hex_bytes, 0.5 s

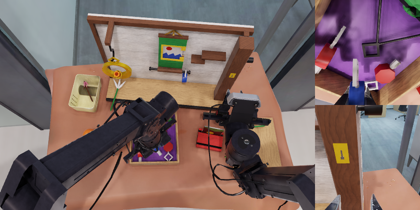R 207 663 290, 11 14 98, 99 1 -11, 32. L -14 749 162, 10 99 -8, 78 -3 62, 14. Camera 813, -1 93 37, 100 1 0

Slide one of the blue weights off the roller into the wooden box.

800800800800800800A017FF7FE7FD81480380AFFF
